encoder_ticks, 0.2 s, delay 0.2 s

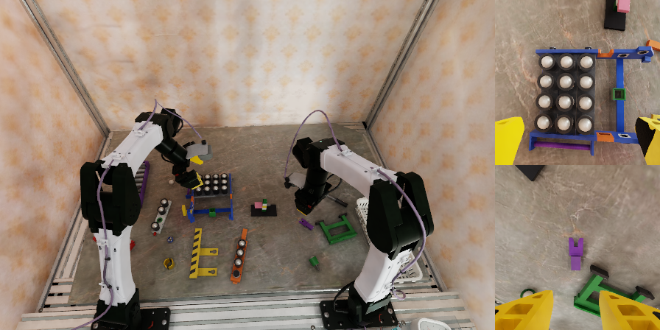R joints 17 104 79 -71 0 -25, 292 -212 99, -10 -3 -99, 68 -73 -4, 36. L joints -7 124 111 -73 33 73, 412 139 137, -4 -55 -84, -99 -7 9, 92. Camera -119 16 833, 62 -4 -78, -5 -100 2
2246,3230,2945,1244,2050,1760,36,1969,3463,3310,1219,2426,2880,92

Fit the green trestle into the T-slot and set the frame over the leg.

2198,3154,2848,1294,2057,1849,36,2052,3568,3305,1233,2565,2992,93
